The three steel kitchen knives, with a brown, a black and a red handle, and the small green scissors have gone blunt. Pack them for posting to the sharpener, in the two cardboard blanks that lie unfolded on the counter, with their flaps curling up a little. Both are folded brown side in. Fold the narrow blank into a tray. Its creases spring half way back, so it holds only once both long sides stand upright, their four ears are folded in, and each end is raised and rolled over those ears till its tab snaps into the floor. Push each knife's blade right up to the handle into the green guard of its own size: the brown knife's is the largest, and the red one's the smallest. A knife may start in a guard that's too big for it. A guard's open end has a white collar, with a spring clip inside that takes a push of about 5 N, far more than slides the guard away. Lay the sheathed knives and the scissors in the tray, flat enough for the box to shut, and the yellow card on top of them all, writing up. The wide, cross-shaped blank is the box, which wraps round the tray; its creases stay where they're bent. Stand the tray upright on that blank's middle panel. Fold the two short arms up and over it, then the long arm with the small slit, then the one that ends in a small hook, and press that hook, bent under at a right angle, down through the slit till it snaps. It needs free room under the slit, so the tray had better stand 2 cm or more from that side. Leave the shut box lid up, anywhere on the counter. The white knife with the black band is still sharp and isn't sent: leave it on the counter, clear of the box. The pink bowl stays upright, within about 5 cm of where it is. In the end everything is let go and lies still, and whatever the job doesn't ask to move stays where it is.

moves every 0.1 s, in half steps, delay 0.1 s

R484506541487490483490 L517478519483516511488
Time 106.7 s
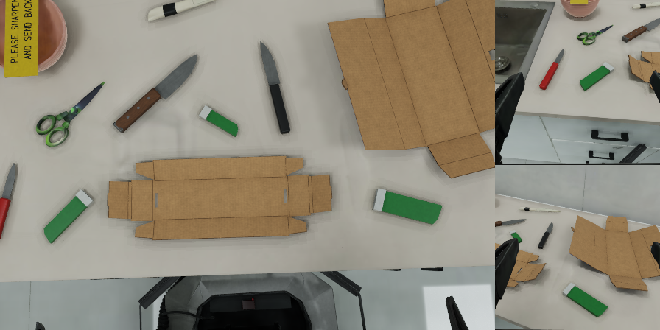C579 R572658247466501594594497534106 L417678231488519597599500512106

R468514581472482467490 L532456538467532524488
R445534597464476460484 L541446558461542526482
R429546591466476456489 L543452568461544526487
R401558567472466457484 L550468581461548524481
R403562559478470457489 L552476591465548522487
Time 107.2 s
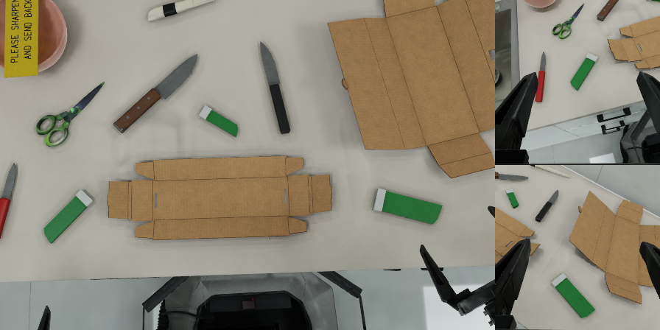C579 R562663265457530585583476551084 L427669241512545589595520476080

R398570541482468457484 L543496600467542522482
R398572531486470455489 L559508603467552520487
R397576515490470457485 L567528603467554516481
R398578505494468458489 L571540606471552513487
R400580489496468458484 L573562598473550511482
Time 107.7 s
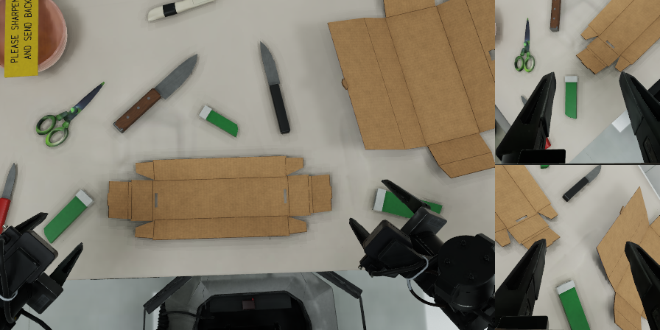C579 R538679273454556569553455572059 L441670265537570562569524432051

R401582481498470460489 L574572590476550509487
R405582469502468462485 L574586576476548507481
R410584463502468462489 L575592570478546505487
R416584454504468460484 L573602554480544501482
R420584448506466462489 L572608546482542499487
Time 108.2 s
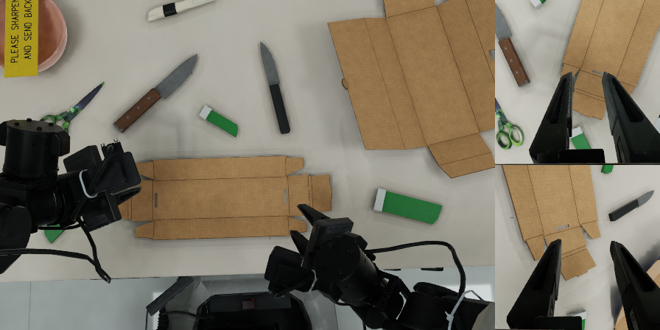C579 R516698268458569559515441580034 L460688284552581527531512406021

R452554464503480478495 L569614531482540499481
R483524485500494492500 L569618525484538497487
L539576512490522500500
L512530505496506500500
L498496504
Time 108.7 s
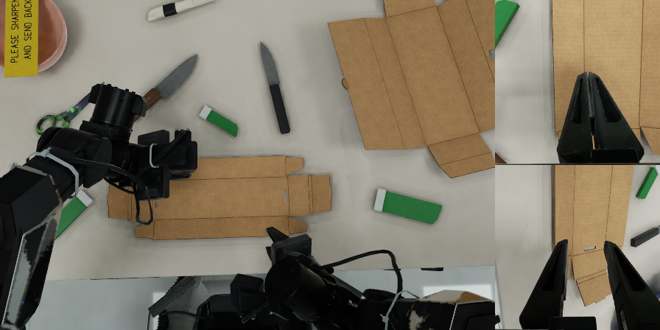C579 R508707262461574555496439579026 L475711288557582500503498400000

L498494508
L498498506
L498500506
L498500506
L498500504
hold
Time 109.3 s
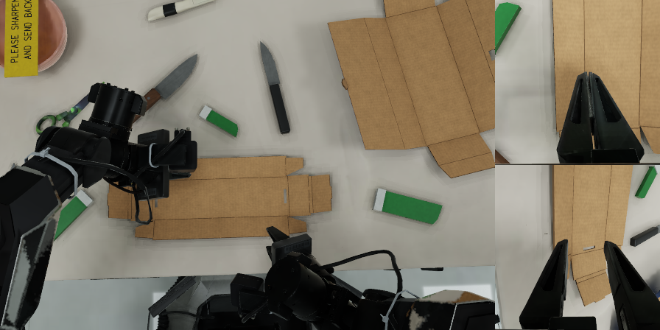C579 R508707262461574555497439579026 L475710289558582501503499400000

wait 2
R500504498508500500500 L499528512
R498510498518502501500 L499556524498498500500
R500516494514500499500 L495560520
R502528490514498497500 L496552510
R502524496520500499500 L500544510
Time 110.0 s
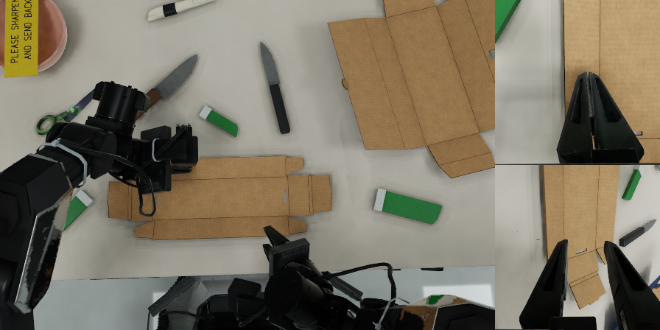C579 R507706263460566564500430572026 L474719292557582501503499400000

R502522492510500497500 L500538506
R504518492 L500540498
R502518508 L500524496
R501524522 L498512494
R505534530 L498504496
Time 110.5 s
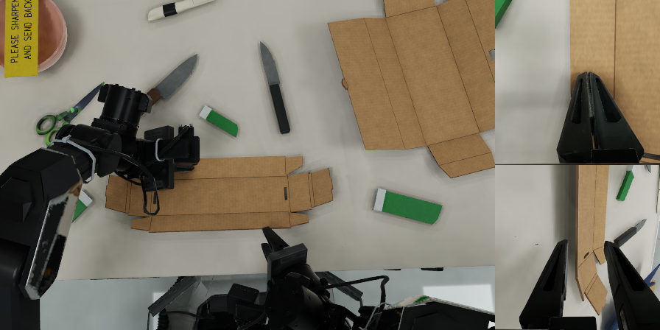C579 R506709264460561568500425566026 L474725294558581502504500400000

R507536528 L498506496
R507536528 L498506496
R505536528 L498506496
R505526518 L498504496
R504514506 L500504496
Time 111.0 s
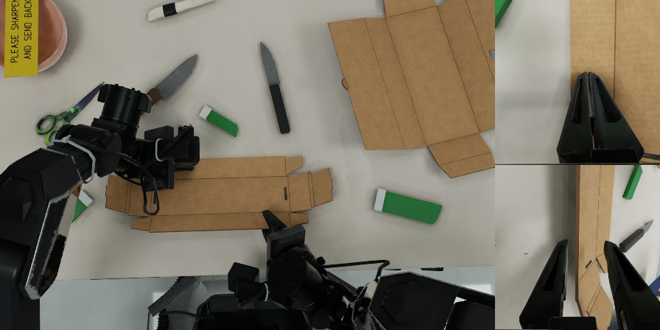C579 R507716270461562568499425567026 L474725294558581502504500400000

R502506500500500500474 L500504498
R500504500500500500473 L500504498
R502506498498498498488 L500504498
R502504498 L500504498
L500504498
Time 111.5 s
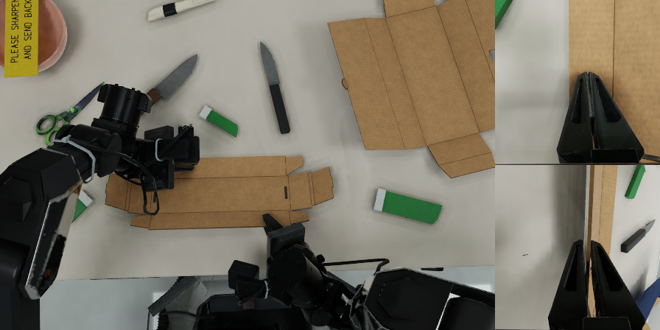C579 R507717271461562568499425566002 L474725294558581502504500400000

hold
R500502500490500500498 L498484492
R500500502480500499498 L499466486500502502500
R502494506478500499498 L500464466
R502490508478502499498 L506466456
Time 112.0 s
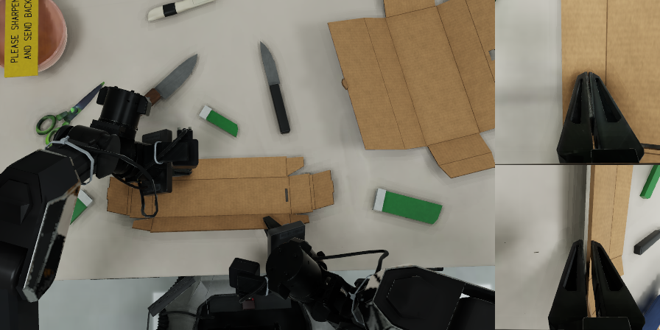C579 R507719270461569561497433574003 L473724291556583500503498400000

R502494506474502499498 L508478456
R502496508472500499498 L506490464
R502502508468500500498 L505504482
R502506506464500500498 L504512494
R500506506464502498498 L506516500
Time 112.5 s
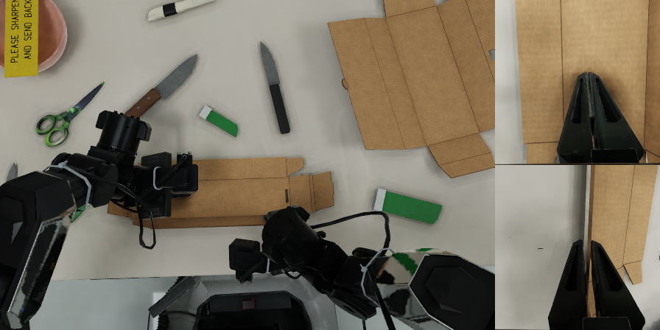C579 R507719270461583540497455589003 L474724283557582501503499400000

R498506508464502498498 L504524500
R498508510464500500498 L500520500
R498508510464500500498 L498518496
R498508510462500500498 L498514496
R496508510462500498498 L498514496
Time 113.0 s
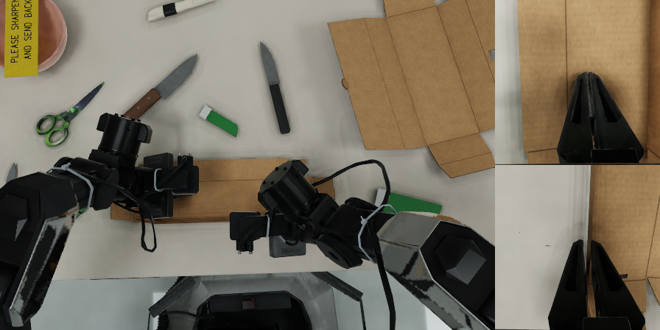C579 R508722271462592510497488599003 L474725283559581502502501400000

R496504510462500498498 L498514496
R496504510462500500498 L498512498
R496502510464500500498 L498486500
R496502508470500501498 L498466500
R496504506476500499498 L500456502
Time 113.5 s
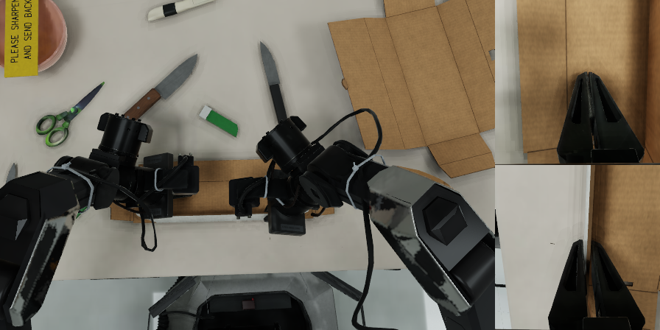C579 R507722272463590479498522598003 L474725283557582501502499400000

R498506508472500499498 L503450510498500498522
R498508508466500498498 L507450516496500496522
R500512508478500499498 L507464516498500496515
R500514506492500498498 L505470514496500496530
R498506502 L505468512490500496528
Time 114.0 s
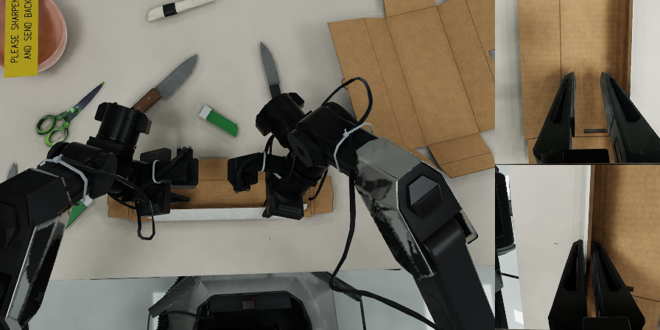C579 R507722273463584460498542591003 L474719282556583495502492400027

L505470516490500496540
L503472516492500496530
L503476514494500496517
L503476514494500496531
L503474514492500496529
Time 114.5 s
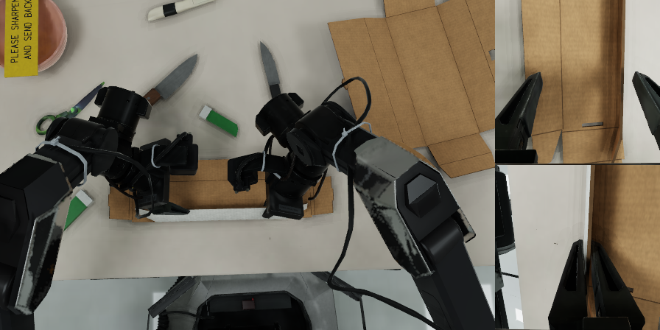C579 R507722273463584460498543590002 L474715283556581486502481402082

L503476514496500496516
L503480512
L504484508
L504486508
L504486508
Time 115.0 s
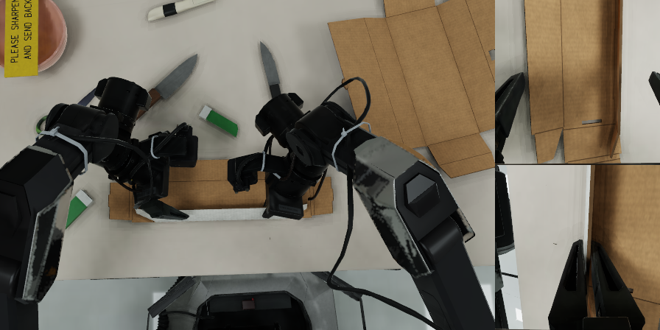C579 R507722273463584460498543590002 L474713284556581482502477403104

L504486506
L502488504
L500494502
L500494502
L500496502
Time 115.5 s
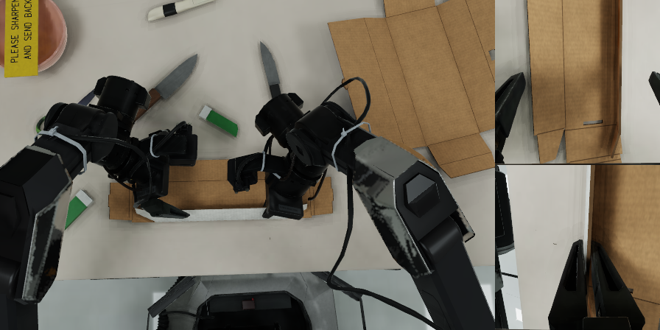C579 R507722273463584460498543590002 L474712285557580483502478403104

hold
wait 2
L504528502
L506556502500498500500
L502560496
L500552490494498502500
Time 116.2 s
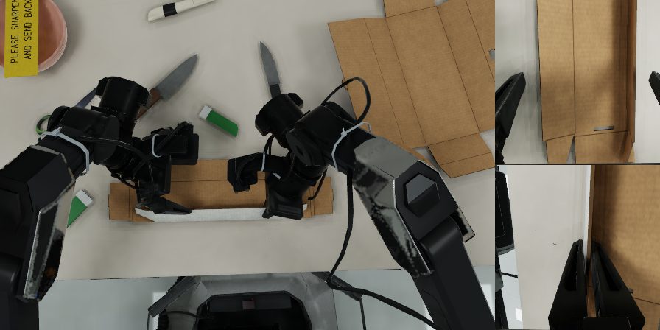C579 R507722273463584460498543590002 L475717286558580485502481402104

L500526496
L500510498
L500504498494500502483
L500504498490500502483
L500504500494500500490
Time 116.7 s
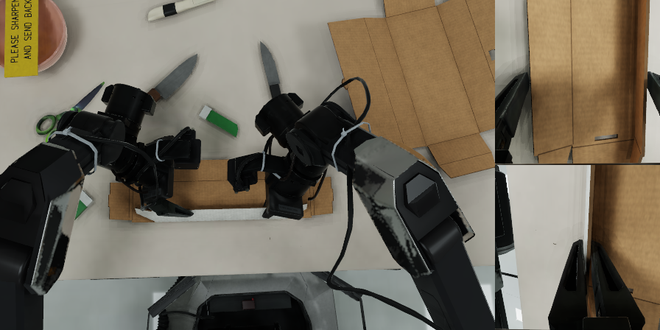C579 R507722273463584459498543590002 L475721286558580483502478403096

L500506498496498500493
R502500502508498500498 L500504496502498500491
R504500502512498501498 L500500494508498500491
R502496502518498501498 L500496492510498500490
R502496502522498501498 L498496490510498502490
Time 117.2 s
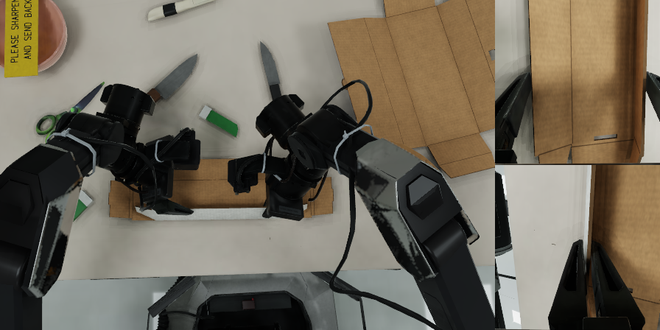C579 R507722274463585463498539592003 L475721286558580486501482402093

R502496500526498501498 L499496488508498502489
R502496498528498501498 L501498486508496502491
R502496496526500501498 L501500486508498502491
R502496496522500501498 L499502488508498502494
R502496496518500501498 L499502488508498502493
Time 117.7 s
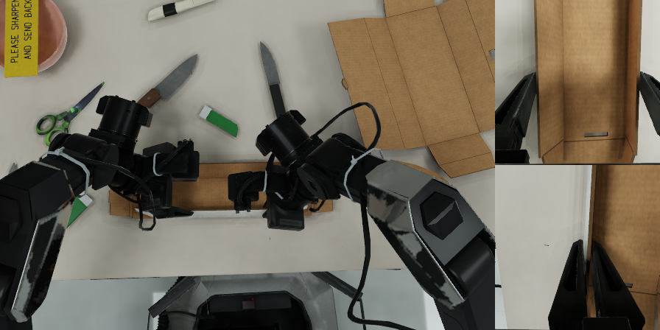C579 R507722274462591481498519598003 L475719284558581494502491400082

R502496498514500501498 L499502488508498502495
R502498498510500500498 L498504490508500502494
R502498498508500500498 L498504490506500502495
L499510488
L499516486502500504500
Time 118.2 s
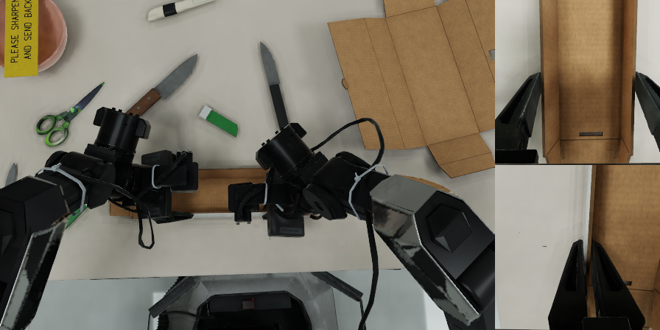C579 R507722273462592490497510600003 L475718282559581500502499400075

L499528486500500504504
L499538486
L499550488
L499554488
L499542488
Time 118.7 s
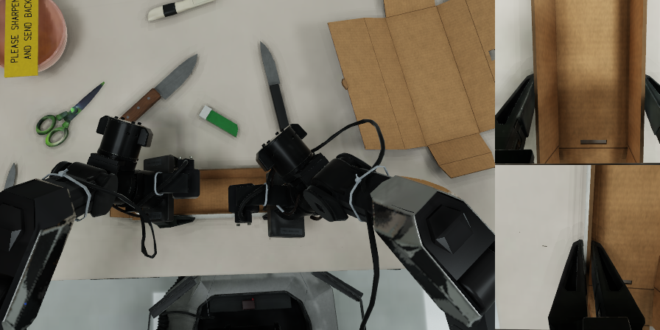C579 R507722273462592491497509600003 L475723282559581503502502400079

L497524490
L496510492498500502487
L498508492498498502487
R500498500500500500520 L498510494498498504491
R500498500500500500520 L498508496498500504495
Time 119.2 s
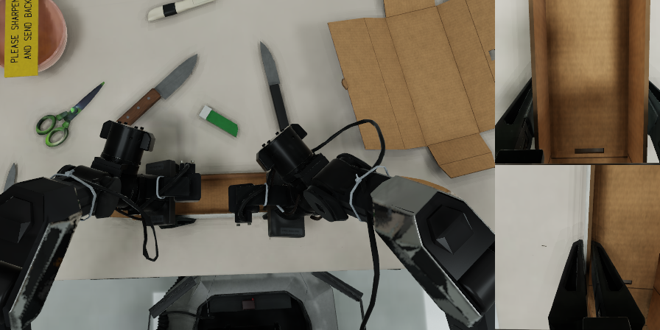C579 R507722273462592491497509600005 L475726281559581502502501400071

R500498500500500500513 L496508496498500504495
L496510496498500504495
L498508498498500502505
L498508498
L498508498
R500470502504500500514 L498508498
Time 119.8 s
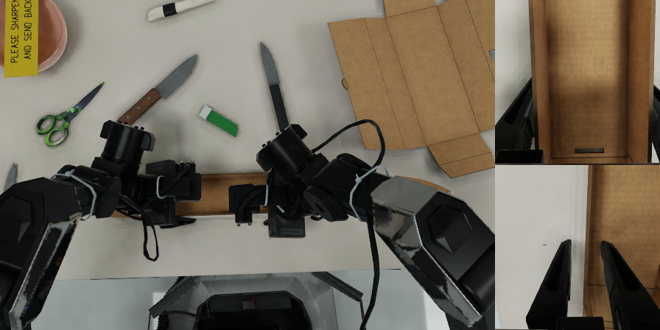C579 R507722273462592491497509600021 L475726281558581502503501400071

R500440502510500500514 L498508498
R496448504510500502508 L498506498
R513458517509500514524 L498506498
R537472524505500518523 L498506498
R539478522503504514512 L498506498
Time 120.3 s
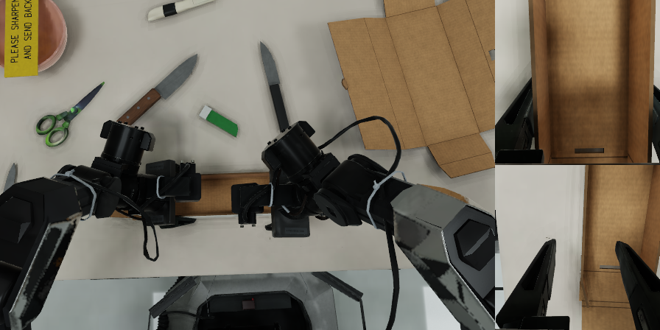C579 R509714274458591495496504600051 L475726281558581502503501400071

R533484522503504512530 L498506498
R527490517503500514528 L498506498
R531496520503502512515 L498506498
R525496515502502510500 L498506498
R519496511502500508500 L498506498
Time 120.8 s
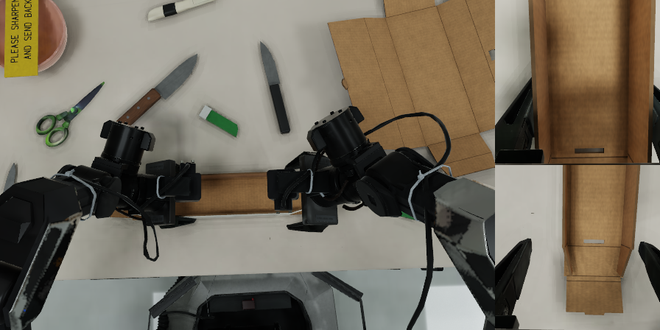C579 R517711279448586497497502600085 L475726281558581502503501400071

R515496511502500506500 L498506498
R514496509502502506500 L498506498
R514496509502502506500 L498506498
R514496509502500506500 L498506498
R512496509 L498506498
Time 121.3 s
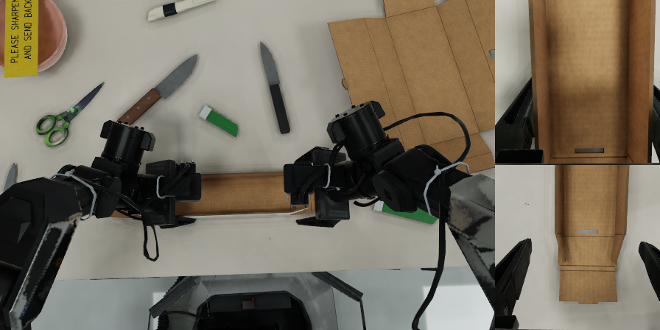C579 R520710281444583498497501600085 L475726281558581502503501400071

R506496504 L498508498
R502496502 L498506498
L498506498
L498506498
L498506498
L498506498
L500506498
L500506496
L498506496
L498508498
L498508498
L498506496
L498506496
R500520500 L498508496
R500542500 L498508496
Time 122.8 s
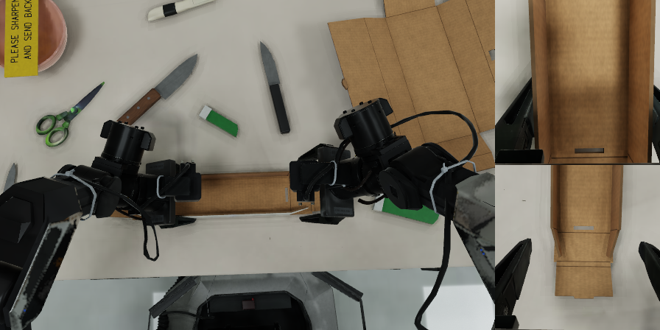C579 R521710282443582499497500600085 L475726281558581502503501400071

R500556498498498500500 L496508496
R500564494 L498508496
R502542496498500500483 L498506496
R502520496498500500483 L498506496
R500506498498500500474 L498508498
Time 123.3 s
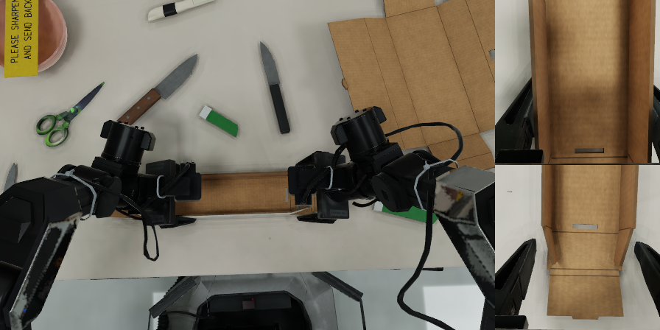C579 R521720282442582498497499600074 L475726281558581502503501400071

R498502500500500500481 L498506498
R498502498500500500473 L498506498
R498504498498500498481 L498506498
R498502498500498498473 L498506498
R498502500500498500481 L498506496
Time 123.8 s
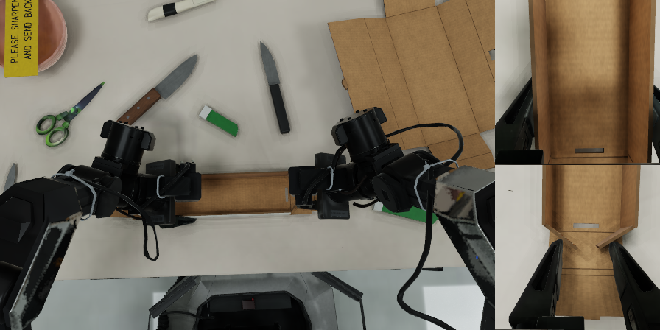C579 R521720282442581498497500600031 L475726281558581502503501400071

R490502498500500500490 L498506496
R482502499 L498506496
R474500499 L498506496
R474500499 L498506496
R508488502494508500493 L498506496
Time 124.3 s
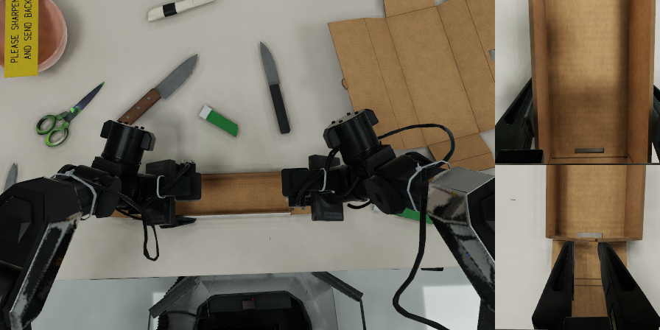C579 R518720281443582498497501600016 L475726281558581502503501400071

R542474506488516499493 L498506496
R564470511484524501495 L498506496
R566468511484528501500 L498508496
R566478505480530501500 L498506496
R566486501478532501500 L498508496
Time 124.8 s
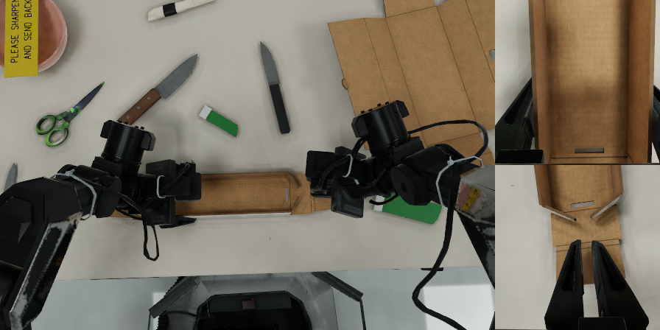C579 R529716282442581497514513598006 L475726281558581502503501400071

R556500501478534501494 L498508496
R542510500478534501494 L496508496
R522528499478532499500 L496508496
R510542500478530499500 L498506496
R496536498478530499500 L498506496
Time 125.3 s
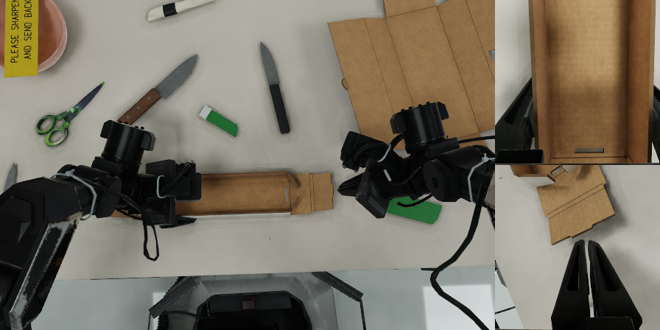C579 R539718283441581499541531585000 L475726281558581502503501400071

R488526495478532499500 L498508496
R484508497486524497514 L498506496
R486498497490518498505 L498506496
R486492499492518498500 L498508496
R486492499494516500500 L498508496
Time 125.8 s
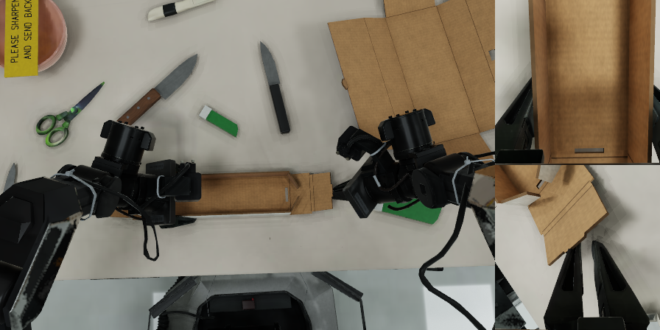C579 R536722282442581500561543566004 L475726281558581502503501400071

R484488499492522500508 L498506496
R486486501488530499508 L498506496
R484482501488532499510 L498508496
R486482503488534501507 L498506498
R484484501488532503513 L498506496
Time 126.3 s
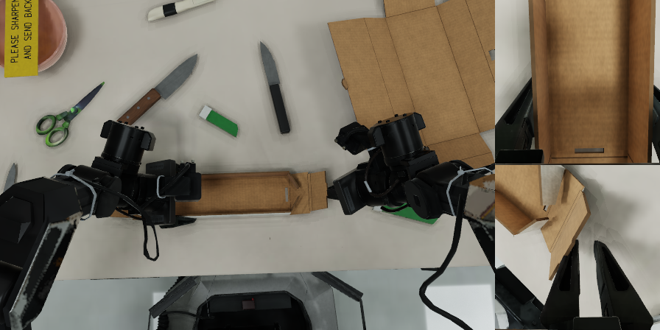C579 R533720282443582506576550542011 L475726281558581502503501400071

R486486499488532503510 L498506496
R486488497490532503515 L498508498
R488490497490530505511 L498506496
R482492497492526506513 L498506496
R476494497492524506508 L498508496
